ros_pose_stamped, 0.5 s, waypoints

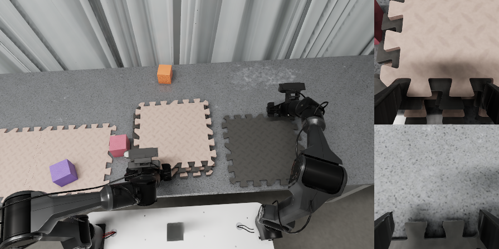R 404 -432 44, 58 -2 -81, -4 -100 0, 87. L 184 83 55, 60 -1 -80, 0 -100 2, 89. Camera -104 -34 795, 52 -2 -85, -7 -100 -2
right_pose: {position: {x: 0.4037, y: -0.4316, z: 0.0441}, orientation: {x: 0.952, y: -0.018, z: 0.307, w: 0.004}}
right_gripper: {position: 0.0871}
left_pose: {position: {x: 0.1841, y: 0.0827, z: 0.0548}, orientation: {x: 0.949, y: 0.005, z: 0.315, w: 0.008}}
left_gripper: {position: 0.0888}

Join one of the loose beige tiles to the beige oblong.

right_pose: {position: {x: 0.4036, y: -0.4315, z: 0.0439}, orientation: {x: 0.952, y: -0.018, z: 0.307, w: 0.004}}
right_gripper: {position: 0.0872}
left_pose: {position: {x: 0.1840, y: 0.0835, z: 0.0474}, orientation: {x: 0.950, y: 0.003, z: 0.311, w: 0.002}}
left_gripper: {position: 0.0881}
